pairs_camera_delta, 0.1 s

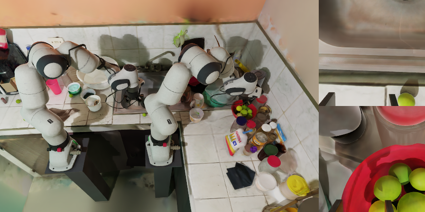R 594 -34 1383, 26 37 89, 39 81 -45, 48. L -180 -13 1398, -1 60 80, 100 -5 5, 60. Camera 1189, 0 -62 -78

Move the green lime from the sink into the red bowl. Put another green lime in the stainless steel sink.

R: position x=-34 y=+6 z=-10 rotation rx=-4.0 ry=-2.3 rz=+2.0 grip=+1 | L: position x=-32 y=-16 z=-19 rotation rx=-2.2 ry=+1.1 rz=+0.5 grip=-1
